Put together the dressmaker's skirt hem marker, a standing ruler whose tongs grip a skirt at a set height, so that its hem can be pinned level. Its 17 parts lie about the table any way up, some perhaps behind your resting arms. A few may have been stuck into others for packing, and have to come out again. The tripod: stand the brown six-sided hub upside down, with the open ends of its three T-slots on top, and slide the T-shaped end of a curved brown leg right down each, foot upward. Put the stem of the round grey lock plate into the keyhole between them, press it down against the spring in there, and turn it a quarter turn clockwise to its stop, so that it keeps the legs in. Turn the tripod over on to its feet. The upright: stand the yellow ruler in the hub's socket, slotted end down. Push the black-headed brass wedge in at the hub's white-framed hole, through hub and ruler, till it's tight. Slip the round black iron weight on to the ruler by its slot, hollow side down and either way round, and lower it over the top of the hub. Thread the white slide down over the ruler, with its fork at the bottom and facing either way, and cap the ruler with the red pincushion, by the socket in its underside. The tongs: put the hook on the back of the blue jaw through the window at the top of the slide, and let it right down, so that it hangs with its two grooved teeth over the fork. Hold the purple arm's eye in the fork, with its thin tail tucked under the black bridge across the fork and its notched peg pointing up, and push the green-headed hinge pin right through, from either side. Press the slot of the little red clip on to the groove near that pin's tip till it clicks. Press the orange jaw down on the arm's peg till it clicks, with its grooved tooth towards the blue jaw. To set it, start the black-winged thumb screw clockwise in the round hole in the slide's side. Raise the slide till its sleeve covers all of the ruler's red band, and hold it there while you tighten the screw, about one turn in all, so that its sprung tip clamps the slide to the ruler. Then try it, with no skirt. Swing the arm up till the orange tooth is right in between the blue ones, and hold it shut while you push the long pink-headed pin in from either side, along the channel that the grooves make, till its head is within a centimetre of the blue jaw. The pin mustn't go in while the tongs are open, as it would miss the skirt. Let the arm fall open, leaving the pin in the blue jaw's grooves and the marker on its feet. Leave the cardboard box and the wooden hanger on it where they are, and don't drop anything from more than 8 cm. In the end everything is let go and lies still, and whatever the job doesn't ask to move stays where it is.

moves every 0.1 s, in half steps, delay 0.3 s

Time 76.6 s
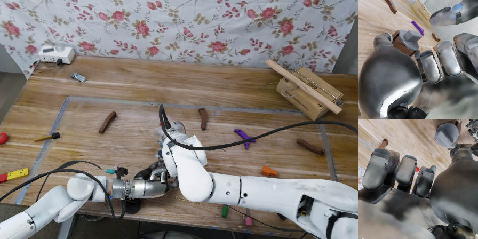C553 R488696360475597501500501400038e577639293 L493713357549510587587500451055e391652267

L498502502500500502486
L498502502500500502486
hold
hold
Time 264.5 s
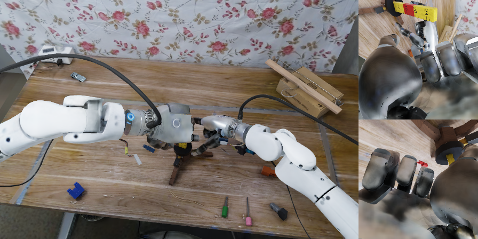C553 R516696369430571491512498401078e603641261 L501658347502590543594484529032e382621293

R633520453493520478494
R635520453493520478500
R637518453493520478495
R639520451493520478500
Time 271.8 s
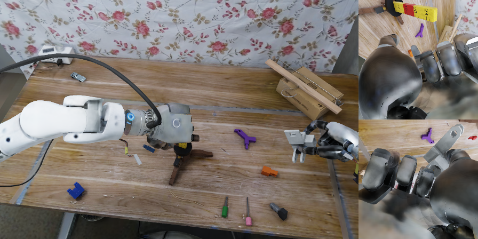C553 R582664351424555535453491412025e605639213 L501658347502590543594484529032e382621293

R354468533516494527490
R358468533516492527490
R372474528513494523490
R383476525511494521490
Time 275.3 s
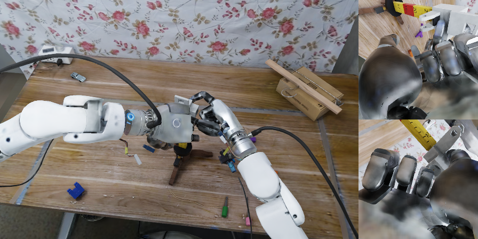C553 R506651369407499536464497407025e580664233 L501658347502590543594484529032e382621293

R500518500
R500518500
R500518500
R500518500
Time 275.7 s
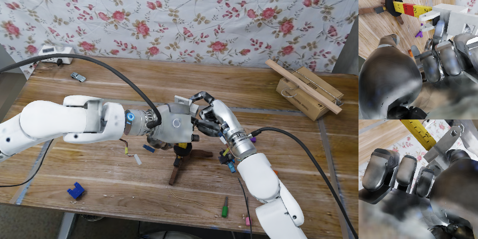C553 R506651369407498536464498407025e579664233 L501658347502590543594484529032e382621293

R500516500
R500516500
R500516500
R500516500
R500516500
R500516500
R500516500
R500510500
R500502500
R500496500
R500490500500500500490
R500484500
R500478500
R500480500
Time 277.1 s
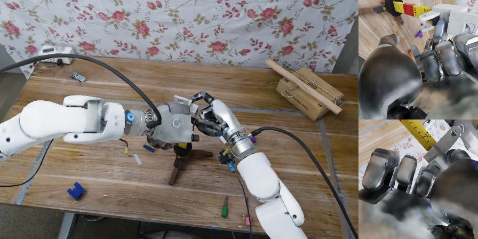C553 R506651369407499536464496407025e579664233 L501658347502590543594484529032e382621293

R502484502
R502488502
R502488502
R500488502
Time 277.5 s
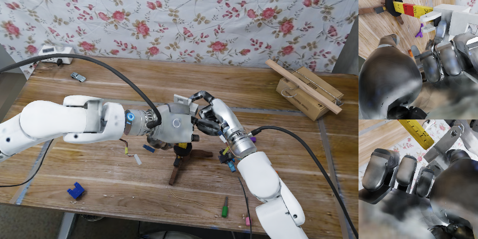C553 R506650369407499536464496407025e579664233 L501658347502590543594484529032e382621293

R500488502
R500492502
R500496500
hold
hold
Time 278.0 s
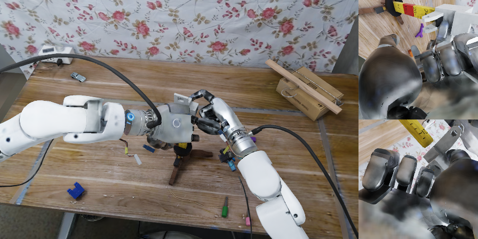C553 R506649369407499536464497407025e579664234 L501658347502590543594484529032e382621293

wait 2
R500506500
R500512498
R500518498
R500516498
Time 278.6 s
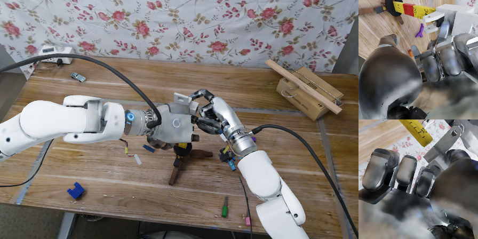C553 R506649369407498536464497407025e579664234 L501658347502590543594484529032e382621293

R498510498
R498506498
R498504498
R500504498
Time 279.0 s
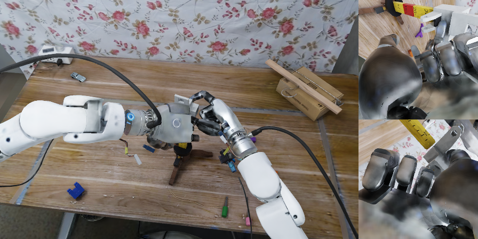C553 R506650369407498536464497407025e579664233 L501658347502590543594484529032e382621293

hold
hold
hold
hold
R500506500
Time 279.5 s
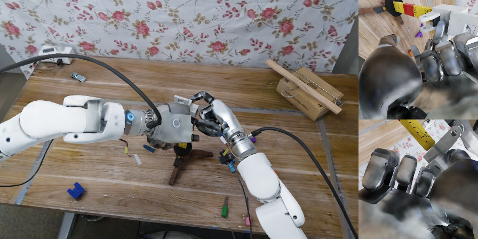C553 R506651368407498536464497407025e579665233 L501658347502590543594484529032e382621293

R498512500
R498516500
R500516500
R500510500
R500504500
hold
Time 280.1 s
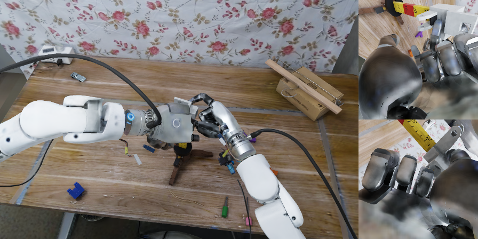C553 R506653368407499536464497407025e579665233 L501658347502590543594484529032e382621293

hold
R500522500
R500546500
R500566500
R500566500
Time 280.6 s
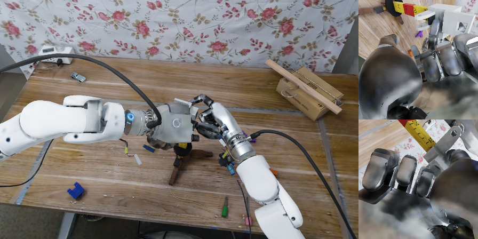C553 R506654369407498536464497407025e579665232 L501658347502590543594484529032e382621293

R500564500
R500564500
R500564500
R500564502
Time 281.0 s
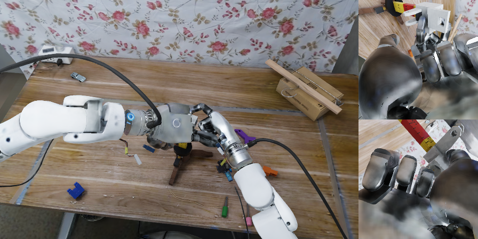C553 R506665369407498536464498407025e578665231 L501658347502590543594484529032e382621293

R500560502
R500560502
R498556502
R498550502
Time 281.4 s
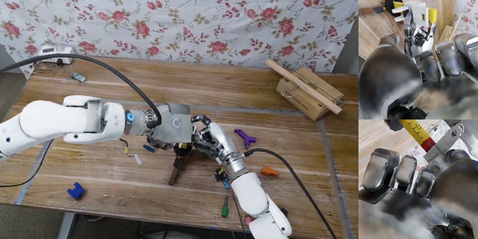C553 R506677368407498536464497407025e576666232 L501658347502590543594484529032e382621293

R500538502
R500522502
R498518502
R498520502
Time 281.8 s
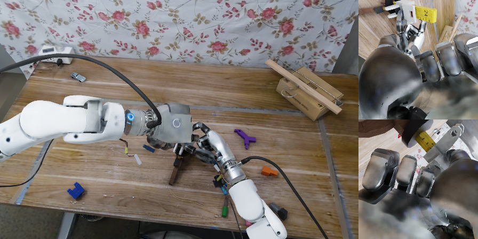C553 R506688369407498536464497407025e574667234 L501658347502590543594484529032e382621293

R500520502
R500516502
R500514502
R500510502
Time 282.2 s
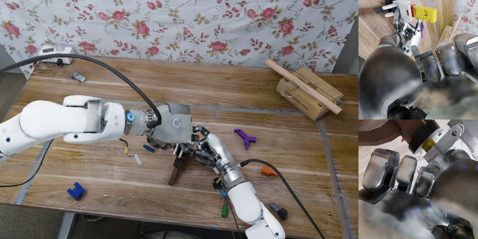C553 R506691369407498536464497407025e573667235 L501658347502590543594484529032e382621293

R498510502
R498514502
R500508502
R500506500
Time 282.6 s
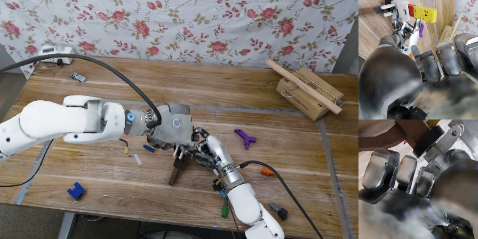C553 R506694369407498536464497407025e573667235 L501658347502590543594484529032e382621293

R500506500
R500506500
R500506500
R500506500
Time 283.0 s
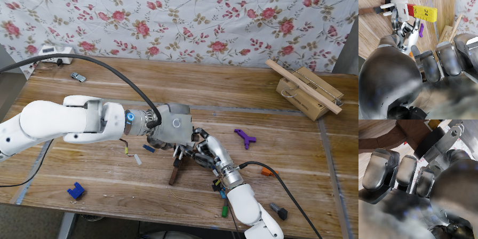C553 R506694369407498536464497407025e573667236 L501658347502590543594484529032e382621293

R500506500
R500506500
R500504500
R500504500
R500504500
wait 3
R500502500498500500533
R500502500500500500533
R502506496500500500523
R502500494
R517500489
R531498486
R539498485
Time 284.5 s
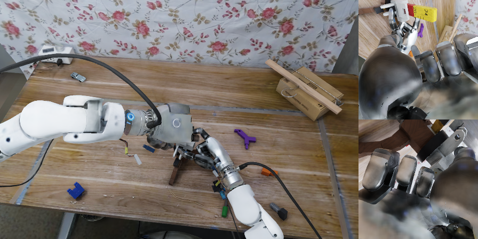C553 R506696369407499536464497407051e573667236 L501658347502590543594484529032e382621293

R526496492
R520494493
R518490495
R520490495
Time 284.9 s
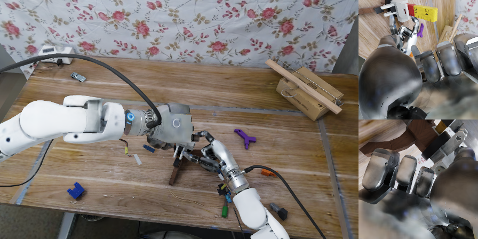C553 R510697366407499536464496407051e575666234 L501658347502590543594484529032e382621293

R520492495
R518492495
R518490495
R518490495
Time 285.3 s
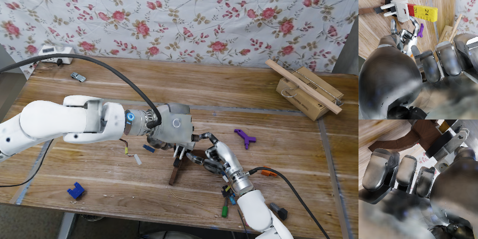C553 R513697365407499536464496407051e576666233 L501658347502590543594484529032e382621293

R512490497
R504490500
R502488502
R502490502
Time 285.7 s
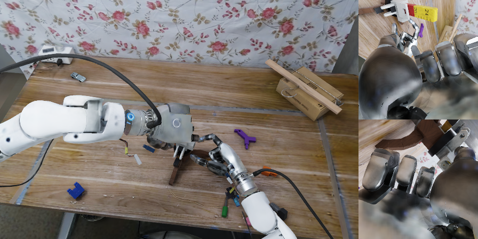C553 R516698364407499536464496407051e577665232 L501658347502590543594484529032e382621293

R502490502
R502490502
R502492502
R502494500
R502496500
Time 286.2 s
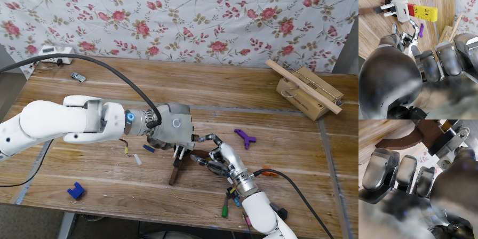C553 R516697364407499536464496407051e577665232 L501658347502590543594484529032e382621293

hold
hold
hold
L447518511497482492500
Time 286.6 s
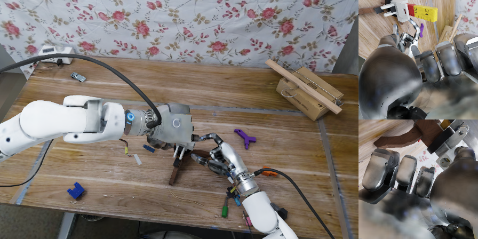C553 R516696364407498536464497407051e578665232 L501658347502590543594484529032e381621292

L393534525493464486500
L352556531489456489508
L347560528489456489508
L347562526489456491508
L349564522487456491506e475468395
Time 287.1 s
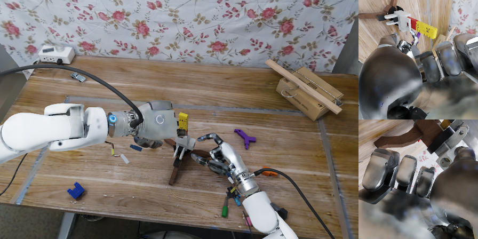C553 R516696364407498536464497407051e578665232 L490660351504591542587476543034e374617281

L351564521487454487507
L333566525487448481505e494564376
L306574532485440479506e503600362
L280578536484432475505e511608359
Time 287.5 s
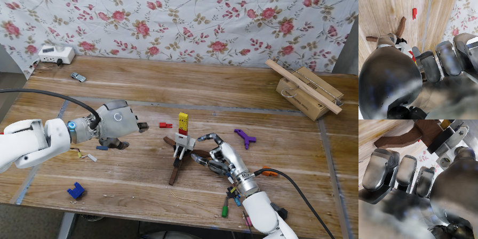C553 R516696364407498536464497407051e578665232 L467667357502592538571472564044e366608262

L272582533482430475507e516590375
L313574522485442479505
L363552521489454481506
L364544529491454483505
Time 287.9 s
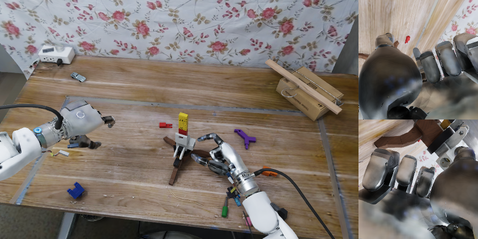C553 R516696364407498536464497407051e578665232 L438677364502594533543470585051e366620246

L364544529491456485506
L364544531493458484500
L366542533493456482500
L368544532493456482500
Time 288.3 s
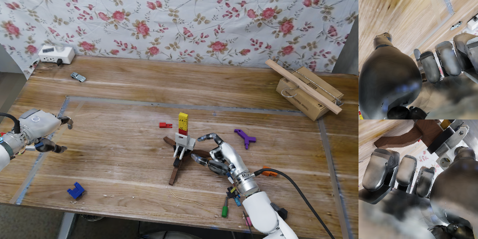C553 R516696364407498536464497407051e578665232 L408688369505597526508474596058e369629236

L370544532493458482500
L368542532491458483500
L376538532491460485500
L386534533495462486500
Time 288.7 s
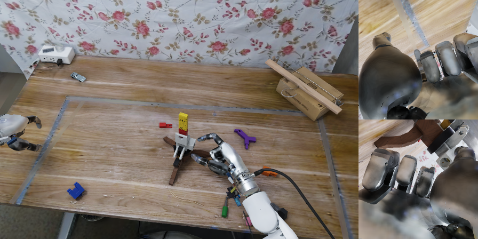C553 R516696364407498536464497407051e578665232 L378698376510597522472481594061e372634240

L402530530495466488500
L412528528495470488500
L424520527497474488500
L427520525497476490500
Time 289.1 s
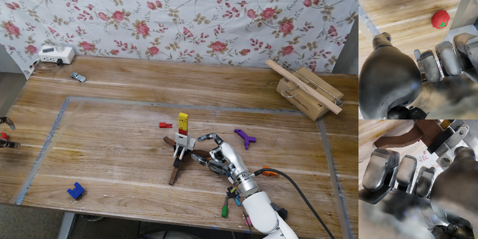C553 R516696364407498536464497407051e578665232 L356705381514597520449490585061e374638247

L429520525495476490500
L431520524495476490500
L461506519500486494500
L491498513
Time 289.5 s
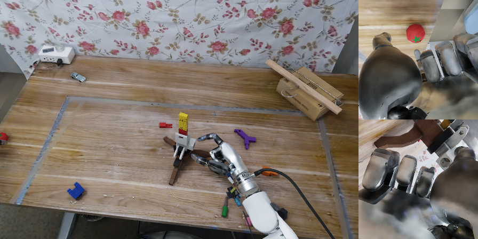C553 R516696364407498536464497407051e578665232 L340710385517597520433497574061e376639257

L504498506
hold
hold
hold
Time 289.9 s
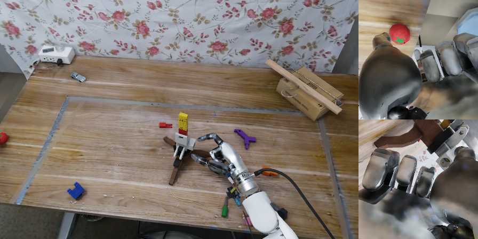C553 R516696364407498536464497407051e578665232 L333712387519596520427500568061e378640264

L504522502500496500500
L508540501500490500500
L512542501498490498500
L512534505
L507522510500498500495
L504522508500500500495
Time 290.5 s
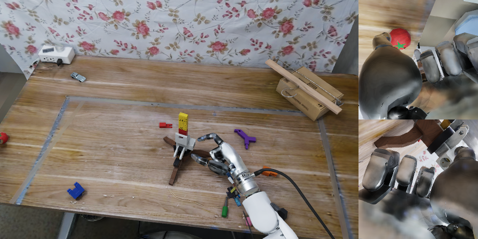C553 R516696364407498536464497407051e578665232 L333717387518596521424500565061e380641265

L507512510502500500492
L504502508500500500494
L502500504500500500460
L498500502500500500460
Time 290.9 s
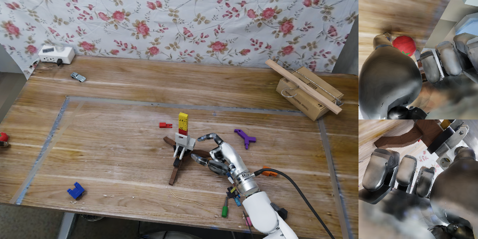C553 R516696364407498536464497407051e578665232 L335721389518596521424500564057e382643268

L498500500500498500463
L498500500500500500463
L500500500500500500463
L498476498
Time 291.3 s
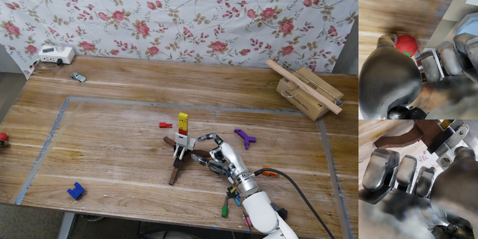C553 R516696364407498536464497407051e578665232 L335722390518596521423500564042e383643269

L498450500
L496432502
L492430501
L494458498
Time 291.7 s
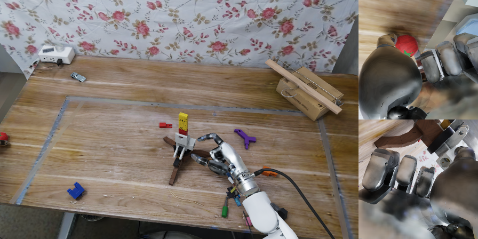C553 R516696364407498536464497407051e578665232 L336718390518596520423501564042e382643267

L494484498
L498500496
hold
hold
